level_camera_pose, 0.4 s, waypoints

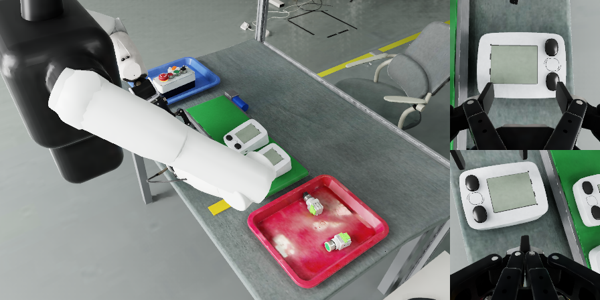R -81 801 768, 15 80 58, 90 -35 26, 0. L -152 809 865, 44 85 -29, -82 25 -51, 78. Camera 870, 0 69 72, 100 0 0
R480700442515580558590465526000 L462702466544585471418525449078

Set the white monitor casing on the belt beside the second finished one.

R476701442519575563592464515000 L462702471540590481418526448078
